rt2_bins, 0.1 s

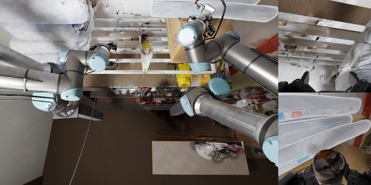R 322 -397 888, 62 -59 -51, -69 -72 0, 61. L 332 157 757, 78 9 -62, -11 99 0, 88. Camera -190 -20 1434, 28 -2 -96, -7 -100 0

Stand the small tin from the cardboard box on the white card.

0 129 148 127 129 128 136 195 128 128 128 128 128 128 1
